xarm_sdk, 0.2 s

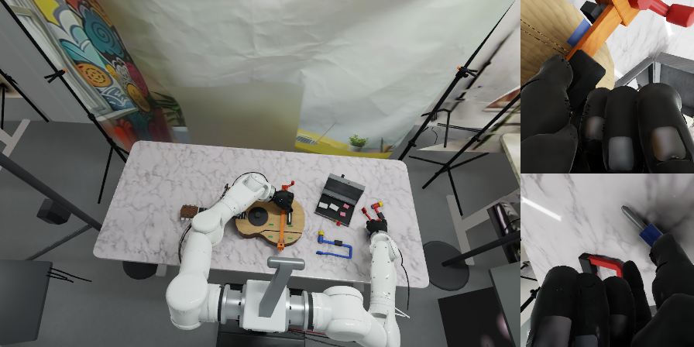R 410 -510 49, 5 14 -99, -95 31 -1, 24, tips 19 -136 208, 31 -154 192, 12 -122 113, 25 -126 115, 25 -115 98. L 517 -70 87, 15 3 -99, -3 -100 -3, 15, tips -8 153 187, 1 165 190, -9 130 109, -4 126 98, 9 126 85. Camera -80 13 1416, 50 3 -87, 7 -100 0
right.set_servo_cartesian([410.4, -509.9, 49.0, -179.7, 8.8, -108.1])
right.set_gripper_position(221)
right.move_thumb(19.2, -136.1, 207.8)
right.move_index(30.9, -154.0, 191.7)
right.move_middle(12.3, -121.8, 112.7)
right.move_ring(25.3, -125.8, 114.8)
right.move_little(25.1, -115.0, 98.0)
left.set_servo_cartesian([517.4, -70.0, 87.4, -178.1, -8.5, -2.0])
left.set_gripper_position(137)
left.move_thumb(-8.3, 153.4, 187.3)
left.move_index(1.2, 165.3, 189.9)
left.move_middle(-8.6, 130.1, 108.9)
left.move_ring(-3.9, 126.4, 97.6)
left.move_little(8.6, 125.7, 85.1)

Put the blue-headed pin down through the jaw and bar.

right.set_servo_cartesian([408.5, -512.2, 46.9, -180.1, 9.3, -109.0])
right.set_gripper_position(206)
left.set_servo_cartesian([517.3, -70.2, 87.5, -178.2, -8.4, -2.0])
left.set_gripper_position(0)
left.move_thumb(-9.0, 153.8, 187.2)
left.move_index(1.1, 165.7, 190.1)
